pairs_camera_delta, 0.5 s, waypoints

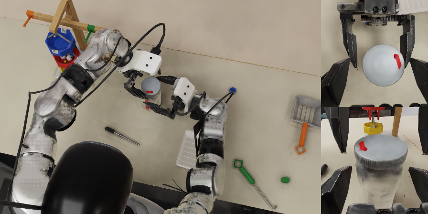R -17 -39 995, -91 -30 30, 39 -87 31, 70. L -24 -55 960, 54 50 68, -42 86 -30, 71. Camera 992, 0 -35 -94

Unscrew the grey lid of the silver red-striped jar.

R: position x=-3 y=+2 z=+5 rotation rx=-0.6 ry=+0.4 rz=-0.9 | L: position x=+0 y=+3 z=+7 rotation rx=-0.2 ry=-0.2 rz=+0.8 grip=-1
